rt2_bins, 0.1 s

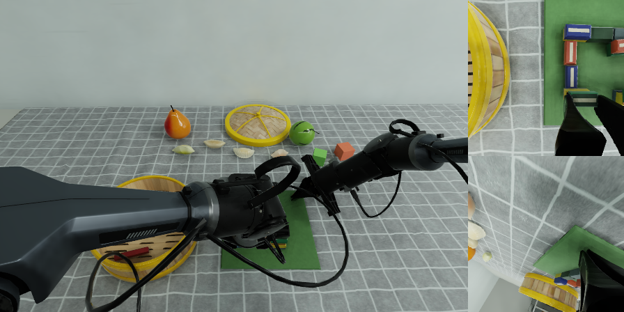R 382 -130 19, 10 60 -79, -89 -30 -34, 0. L 261 1 43, 30 2 -95, -2 -100 -3, 31. Camera 4 27 507, 73 -1 -68, -1 -100 0

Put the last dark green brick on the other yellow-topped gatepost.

0 128 128 128 128 128 128 255 128 128 128 128 128 128 141
